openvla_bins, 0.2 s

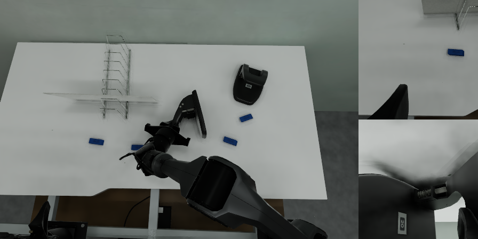R -16 19 801, 30 -40 87, -93 -32 18, 13. L -331 184 495, -3 -55 84, 100 2 5, 100. Camera 829, 0 -31 -95

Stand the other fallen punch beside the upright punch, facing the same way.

146 111 117 117 97 154 0 128 128 128 128 128 128 255
